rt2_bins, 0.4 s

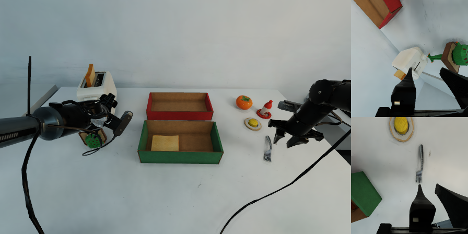R 333 -357 103, 9 -3 -100, -42 -91 -1, 35. L 425 285 152, 73 31 -60, -66 52 -54, 69. Camera 15 32 512, 73 -2 -68, -1 -100 2

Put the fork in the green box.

0 128 128 128 128 128 128 166 124 172 112 193 179 80 56
